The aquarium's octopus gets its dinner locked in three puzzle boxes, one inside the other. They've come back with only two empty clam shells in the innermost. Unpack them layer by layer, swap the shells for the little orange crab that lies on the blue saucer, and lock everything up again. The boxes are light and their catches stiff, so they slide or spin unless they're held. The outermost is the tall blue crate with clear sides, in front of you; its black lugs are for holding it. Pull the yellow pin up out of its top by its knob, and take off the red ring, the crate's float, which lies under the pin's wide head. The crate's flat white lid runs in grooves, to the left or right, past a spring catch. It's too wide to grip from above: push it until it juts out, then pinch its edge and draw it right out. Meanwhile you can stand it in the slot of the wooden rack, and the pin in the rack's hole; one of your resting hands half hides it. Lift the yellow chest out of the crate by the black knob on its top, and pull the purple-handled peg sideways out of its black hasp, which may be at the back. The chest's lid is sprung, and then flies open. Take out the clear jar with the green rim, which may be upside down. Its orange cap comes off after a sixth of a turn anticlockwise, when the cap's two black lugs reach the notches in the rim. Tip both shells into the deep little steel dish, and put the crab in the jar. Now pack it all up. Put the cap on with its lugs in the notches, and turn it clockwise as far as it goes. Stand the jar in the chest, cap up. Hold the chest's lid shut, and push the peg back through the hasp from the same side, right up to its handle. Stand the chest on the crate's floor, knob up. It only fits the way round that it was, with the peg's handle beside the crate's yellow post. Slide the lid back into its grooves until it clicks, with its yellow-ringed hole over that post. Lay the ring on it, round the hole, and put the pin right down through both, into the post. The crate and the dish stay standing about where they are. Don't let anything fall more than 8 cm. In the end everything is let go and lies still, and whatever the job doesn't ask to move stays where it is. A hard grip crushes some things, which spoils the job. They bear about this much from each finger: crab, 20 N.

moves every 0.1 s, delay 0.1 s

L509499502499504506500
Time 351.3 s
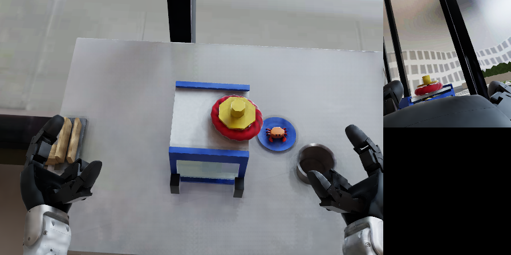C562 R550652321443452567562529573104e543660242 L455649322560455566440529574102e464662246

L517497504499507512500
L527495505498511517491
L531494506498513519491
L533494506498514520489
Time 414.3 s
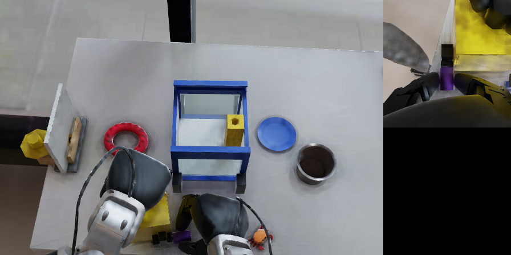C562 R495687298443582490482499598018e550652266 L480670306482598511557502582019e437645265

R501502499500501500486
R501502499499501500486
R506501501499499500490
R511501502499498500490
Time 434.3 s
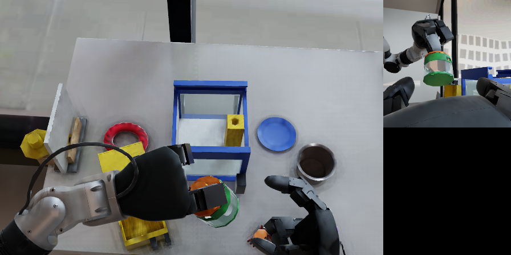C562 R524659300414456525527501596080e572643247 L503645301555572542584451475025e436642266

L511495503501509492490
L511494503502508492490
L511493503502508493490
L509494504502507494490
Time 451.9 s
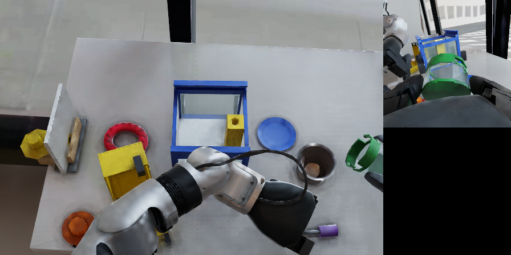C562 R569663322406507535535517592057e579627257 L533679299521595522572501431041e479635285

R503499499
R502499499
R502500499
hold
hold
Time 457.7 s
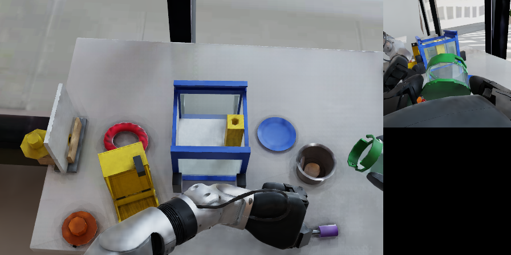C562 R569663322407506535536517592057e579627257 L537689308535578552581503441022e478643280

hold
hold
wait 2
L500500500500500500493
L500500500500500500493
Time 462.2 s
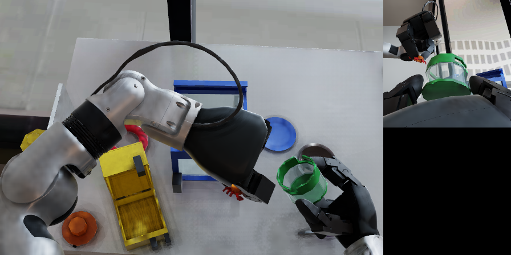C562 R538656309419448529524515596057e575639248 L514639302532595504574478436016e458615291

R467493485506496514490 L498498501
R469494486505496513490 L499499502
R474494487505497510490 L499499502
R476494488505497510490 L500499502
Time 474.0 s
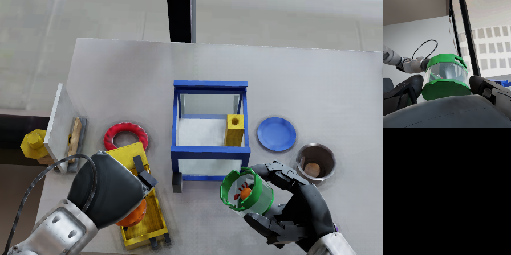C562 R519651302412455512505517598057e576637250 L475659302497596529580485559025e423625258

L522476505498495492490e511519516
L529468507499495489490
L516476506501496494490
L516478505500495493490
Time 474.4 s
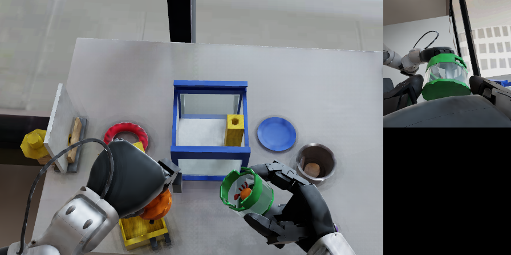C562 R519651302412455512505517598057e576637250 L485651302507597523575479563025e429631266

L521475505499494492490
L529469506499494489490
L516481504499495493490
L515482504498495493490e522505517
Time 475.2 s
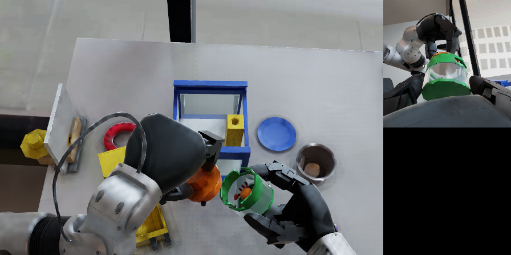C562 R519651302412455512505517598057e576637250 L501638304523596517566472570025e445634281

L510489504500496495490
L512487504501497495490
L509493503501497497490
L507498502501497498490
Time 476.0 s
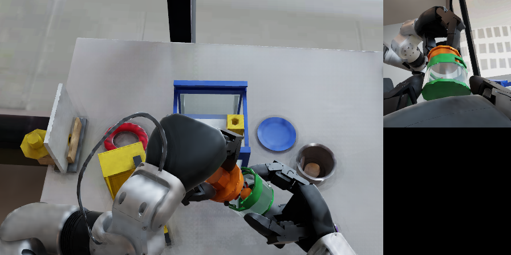C562 R519651302412455512505517598057e576637250 L507638304527595515562471573025e452636284

L504498502503498499490
L502497502
L500496502
L500495502
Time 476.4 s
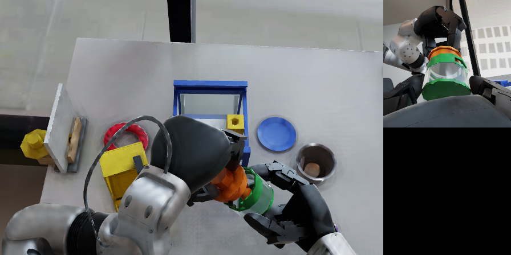C562 R519651302412455512505517598057e576637250 L508639304527595515561471574025e453636284

L500494502503500499490
L500495502
L500496501
L500497501
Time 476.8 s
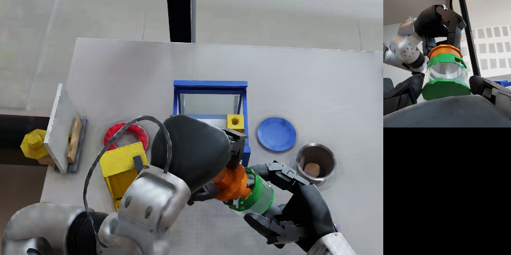C562 R519651302412455512505517598057e576637250 L508639304527595517561470573025e453636284

hold
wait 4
L502503500499499500490
L505506499
L506508499
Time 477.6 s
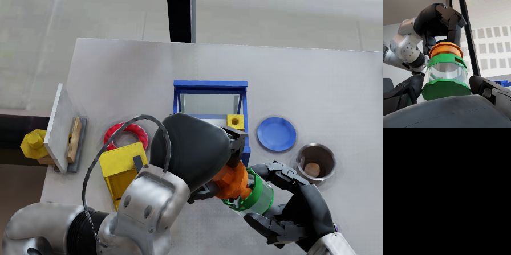C562 R519651302412455512505517598057e576637250 L509638304528594518560468573025e454636284

L505509498
L505509499
L505509498e506511495
L505509498e506512494
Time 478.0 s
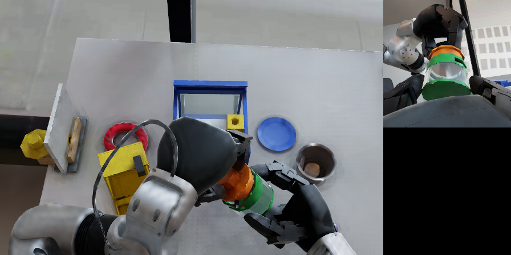C562 R519651302412455512505517598057e576637250 L510640304528594518560468574025e455637284

L505508498
L503504499
L502504499
L501503499
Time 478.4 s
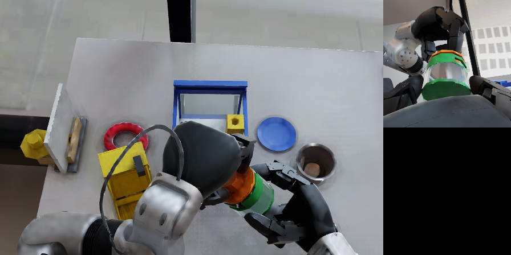C562 R519650303412455512505517598057e576637250 L512642304528594518559468574025e457640283

L501503499
L501503498
L501503498
L500503499
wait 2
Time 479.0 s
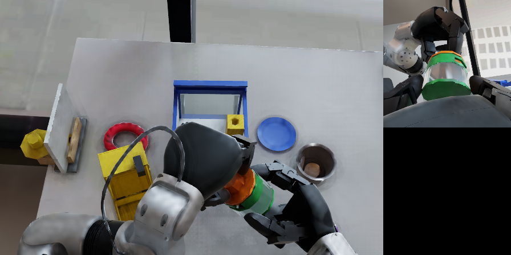C562 R519651302412455512505517598057e576637250 L512642304528594518560469574025e457640282

hold
hold
L500501499504505499490
L500501499508510498490
L500498499511515496490
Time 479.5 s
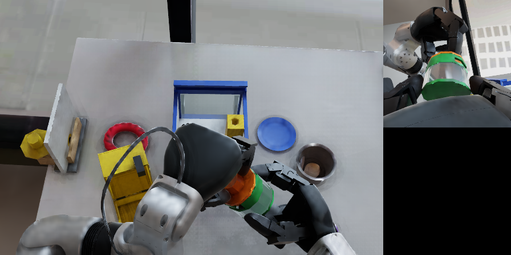C562 R519651302411456512505518598057e576637250 L512643304529594520562466571025e456641281

R500498501 L501497499513517496490
R499498500 L501497499514518496490
R500498500 L501497499515519496490
L501497499515519495490
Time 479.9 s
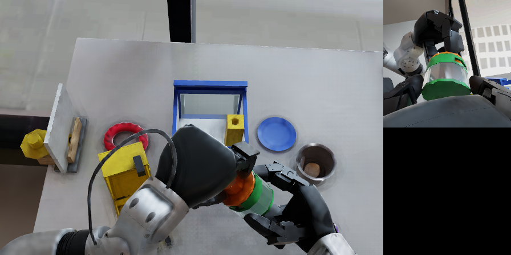C562 R519651302411455512505518598057e576637250 L512643303538588529573452548025e447643276

L501497500514519495490
L501497500514518495490
L500498500514518496490
L500498500514518496490
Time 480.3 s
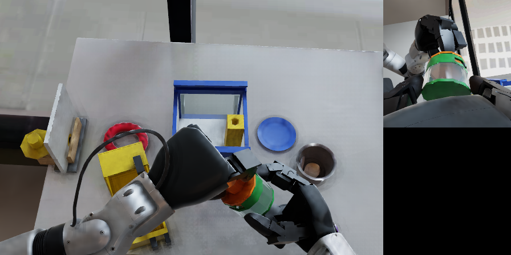C562 R519651303411455512505517598057e576637250 L512643304548581534578443524025e441641273

L500499500513518496490
L500499500513518496490
L499498499514518496490
L499499500514518496490
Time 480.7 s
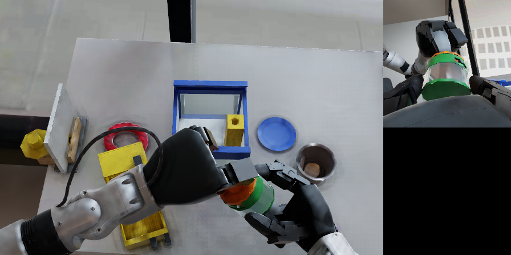C562 R519651303412455513505517598057e576637250 L512643304560572535578437497025e438638273

L499499500514517496490
L499500500511514497490
L499499500508511498490
L500499500505507499490
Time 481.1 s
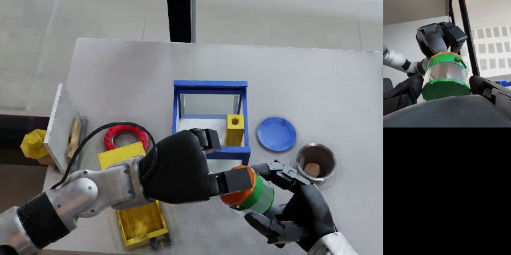C562 R519650303412455512505517598057e576637250 L512643304570563533571436472025e438635275

L500499500502503500490
hold
L500498500
L500498500
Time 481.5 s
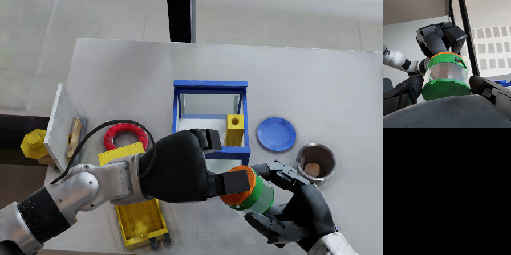C562 R519651303412455512505517598057e576637250 L512643304571563532570436469025e439635276

L500498500
L500498500
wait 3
R499500500500500500534
R499500500500500500534
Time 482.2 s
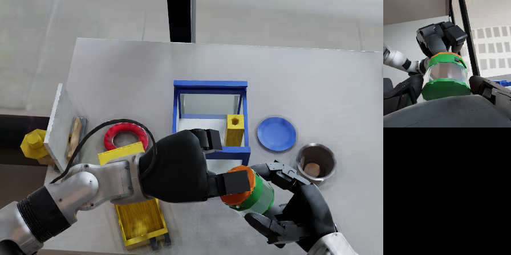C562 R519650303412455512505517598058e576637250 L512643304570563532571437468025e439635276

R500501501500500500524
R502502502499501499516 L500498501
R502502502499501499511
R502502501499501499508
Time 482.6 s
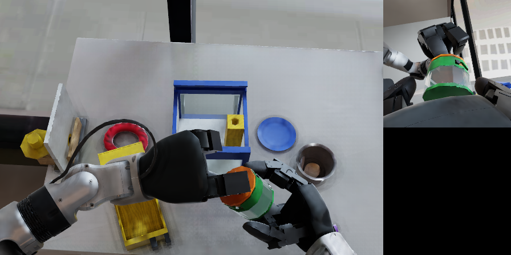C562 R518650302412454511504517599077e576637250 L512643304570564532571437468025e439635276

R501501501500501499507
R501501501500501499506
R501501500500500500505
R501500500500500500505
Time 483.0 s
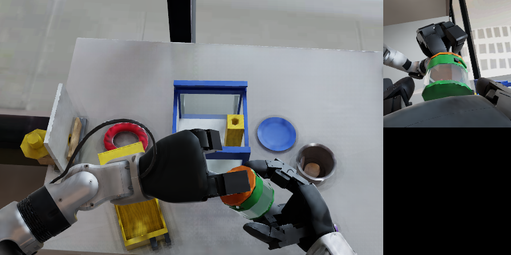C562 R518650303412455512505517598079e576637250 L512643304571563532571437468025e439635276

R508509498500500500505
R515518496500500500505
R519523496
R519522496
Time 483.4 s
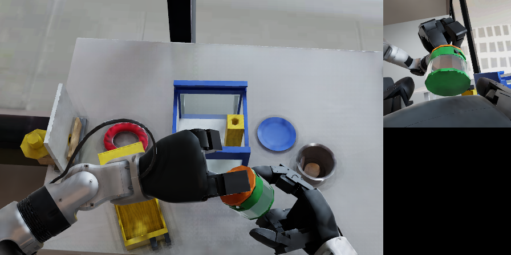C562 R521655301411455511504517598080e576637249 L512643304571563532571437468025e438635276

R512514498 L492503499500495503490
R506506499 L484507497498490507490
L477510495497485511490
L476510494496483511490
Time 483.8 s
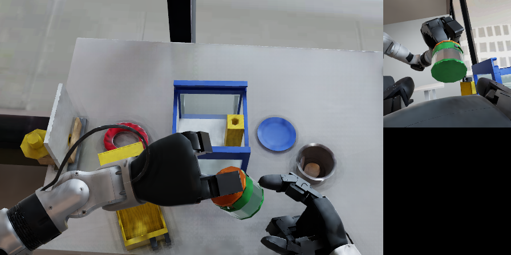C562 R525659301411455511504517598080e575639248 L508644304564568537577441475025e435634273

L475510495497482512490
L475510495497481512490
L476511496497481512490
L476511497497481513490
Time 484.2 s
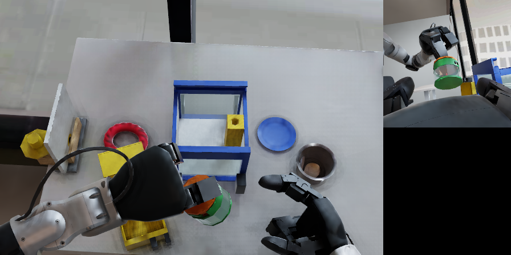C562 R525659301411455511504517598080e575639248 L498648302543578545588453497025e429632265

L477511500498481513490
L477512501498481514490
L478513502497481514490
L479513503497481514490
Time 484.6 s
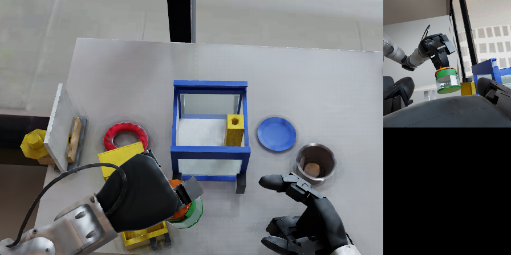C562 R525659301411455512504517598080e575639248 L489652302516586549592469523025e426632260

L480515504496481514490
L481516504496481514490
L482516504496481514490e508517500
L482515504497481514490e509518501
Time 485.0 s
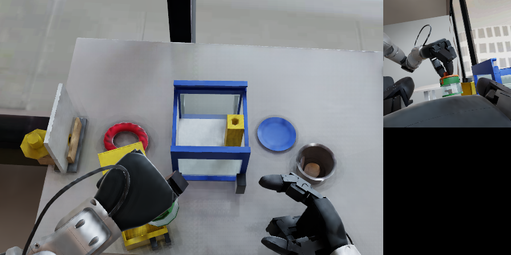C562 R525659301412455512504517598080e575639248 L483656303494589546589484542025e427634260

L483514506498483513490
L483512507499484512490
L489511502499491508490
L494510500500495505490
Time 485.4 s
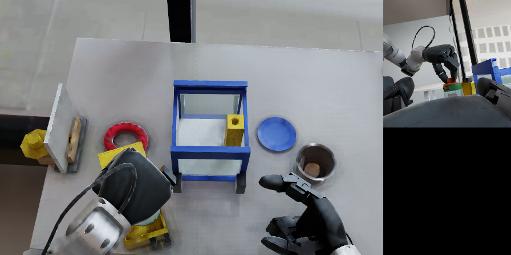C562 R525659301412455512504517598080e575639248 L478660305473588539580498560025e430639261

L497511499500498503490
L498513499
L498512498
L499511498
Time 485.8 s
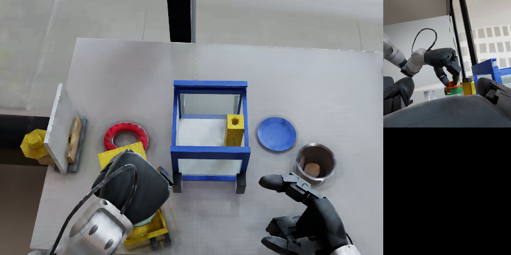C562 R525659301412455512504517598080e575639248 L477663306471588538578499562025e431640261

L500511498500500502490
L500510498
L500507498
L500505497
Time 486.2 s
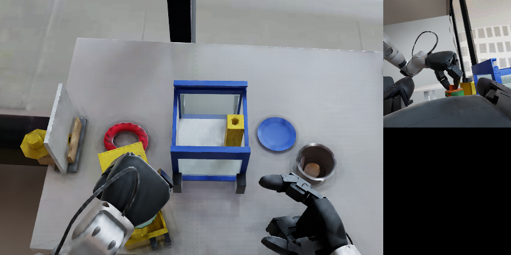C562 R525659301412455512504517598080e575639248 L477666306470588538578500563025e431641260

L500504497
L500503497
L500503497
L500503497
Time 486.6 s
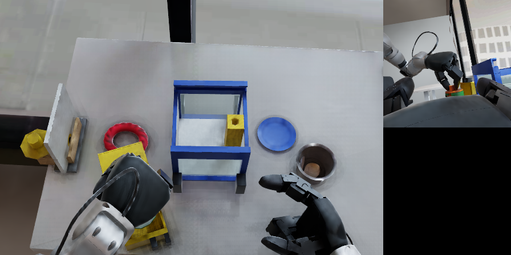C562 R525659301412455512504517598080e575639248 L477666306470588538578500562025e431641260

L500502498
hold
hold
hold
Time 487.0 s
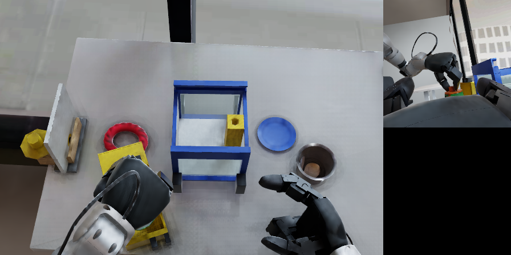C562 R525659301412455512504517598080e575639248 L477667305469587538578501562025e431641260

hold
R497502499505500497500 L501505499
R494505498511499493500 L501511499500500501490
R491507497516498488495 L500516500
R490508496519497486495 L499518501
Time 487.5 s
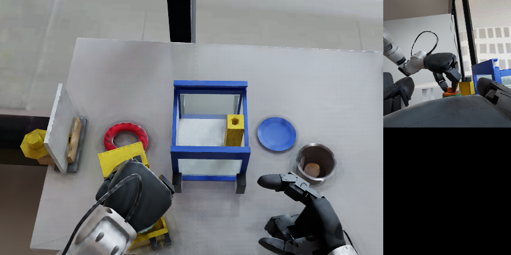C562 R524660301409459508506507600080e573642248 L477670305469587538578501562025e432643259

R489508495520496485492 L499519501
R488509495520496485494 L500520501
R488509495520497485491 L500513501501500500529
R488508496520497485493 L499506501501500501529
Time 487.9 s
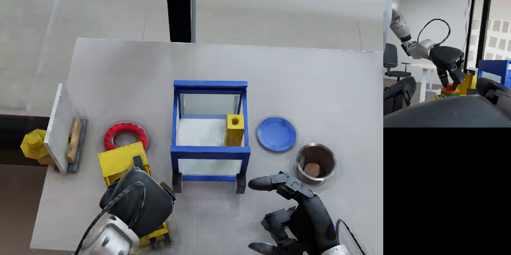C562 R520664299404473497502484599074e570645249 L477676305469587538578501562025e433645258

R489508496520497485490 L499502500500500501524
R489508496520496486493 L499502499499500500515
R489508495520496486491 L499502499499500500511
R489508495520497485493 L499502499499499500508
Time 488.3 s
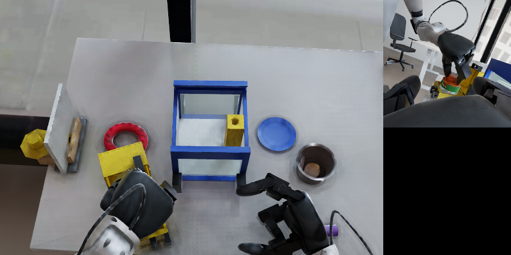C562 R517666298401489491495464593065e567648251 L477676305469587539578500562040e433645258

R488509495520497485490 L499502499499499500507
R488509496520497486493 L499501499499500500506
R488508496520496486491 L499489499499500501505
R489508496520496486493 L500477499499500501505
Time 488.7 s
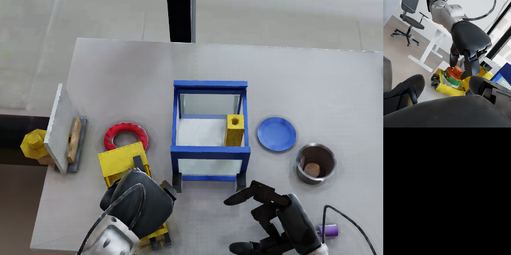C562 R513669297401507488486444582055e564650252 L477676305468587538578501562042e433644258

R488508495520496486491 L500465499500500499505
R488509495520497486493 L500461500500499496505
R489509496519497486491 L497459497496496492500
R489508497519497487493 L495458494493494488500
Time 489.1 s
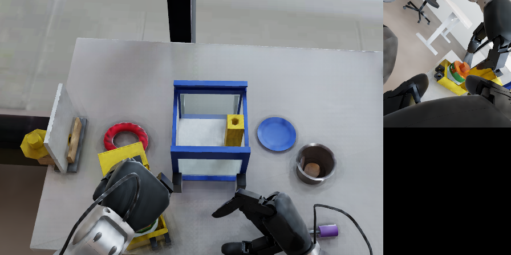C562 R509672296404526488473430566045e562651253 L476666304468588536577502563042e431640260

R491505498514498491500 L496468495494495490500
R491504498514498490493 L495468496493494489500
R489505498517498489494 L492464498491493487500
R487507496519497487491 L490467506489491484500
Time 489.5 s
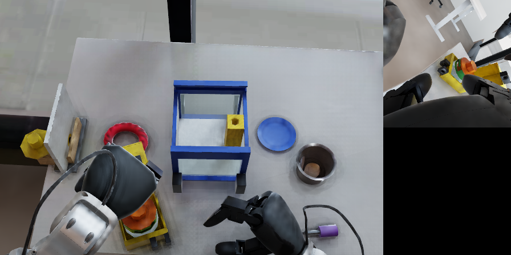C562 R507674295409540492462423552038e562651253 L474654302477594524573500569043e428635261

R488508496520497487493 L491475514489491483500e500496503
R489506497519497488491 L492491528490492485500e506506508
R488506497518497488493 L491502536493493488500
R490504497514498491495 L492506532495494493500
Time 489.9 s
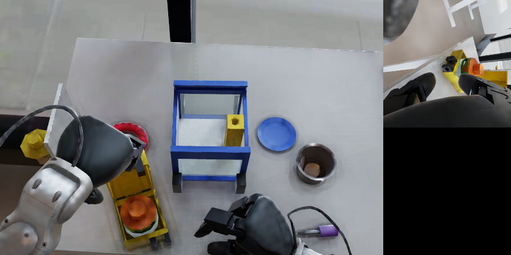C562 R503677294416554500449421533028e561652253 L471649308493599509565497576043e428633262

R491504497513498492493 L493509532496495493500
R491504497513498493494 L494512535496495493500
R490504496514498492500 L494516538495495492500
R489504496514498491493 L493517539495495493496
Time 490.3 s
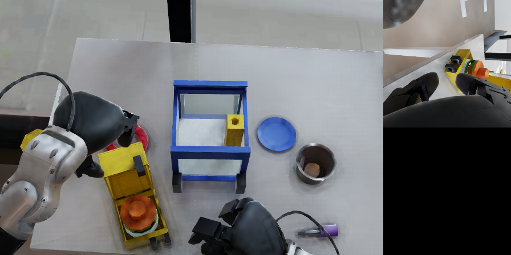C562 R501679293422562508440422520021e561652253 L469653319502600502560497580043e431635267

R490503496514497492494 L493516536495495493500
R490503496513497493500 L494513531495496494500
R493502497509498495500 L496507521497497495500
R492501497510498495495 L496505518498498496500
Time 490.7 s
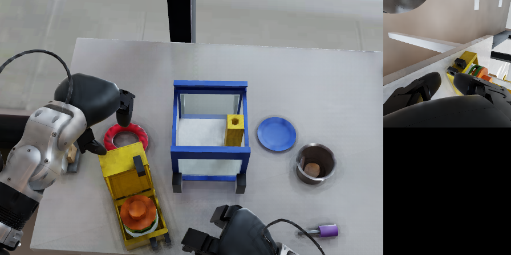C562 R499681292428568516432427508016e560653252 L467660330509599495556499583043e436635273

R491502496510498494495 L498503517499498496500
R491502496511498494500 L499502517500498496500
R492502497509498495500 L499501514500498497500
R494500497506498497500 L499498509
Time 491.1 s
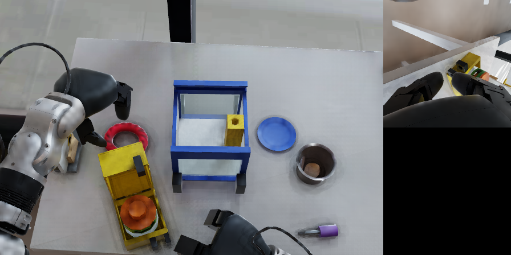C562 R497682292433571523427431499010e559653252 L466663335513599493553500585043e439635277

R493501497507498496500 L500495506
R491501496510498495500 L501493504
R490503496513497493500 L502493504
R492501496509498495500 L503492504
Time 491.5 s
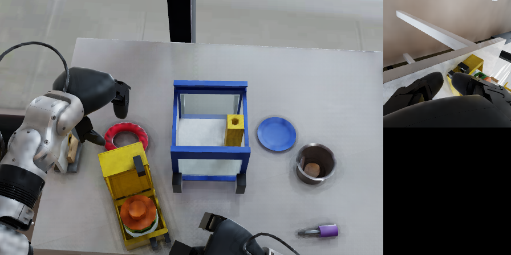C562 R496684292437573528423437492010e559654252 L466664336513599492553500585043e440635278

R493501497509498495492 L503492504
R492500497509498495492 L502494502
R493500496507498497500 L501497501
R494498497504498499500 L501498501
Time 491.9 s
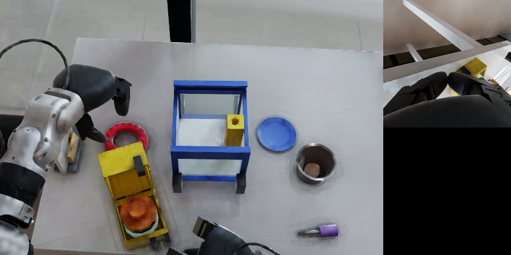C562 R494685291442574535419443486000e558654251 L466663337514599493553499585043e440634278

R495497497 L500498501
R495497497
R496497498
R496497498
